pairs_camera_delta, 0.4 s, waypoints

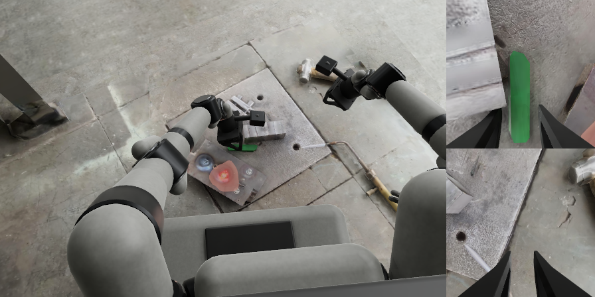R 305 -146 979, -30 13 94, 61 -73 30, 21. L 48 -15 1039, 37 57 73, -3 80 -61, 34. Camera 985, 0 -38 -92

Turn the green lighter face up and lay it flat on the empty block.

R: position x=+1 y=+0 z=+0 rotation rx=+0.2 ry=-0.4 rz=-0.1 grip=+1 | L: position x=+0 y=+7 z=+11 rotation rx=+0.2 ry=+0.1 rz=-0.1 grip=+2
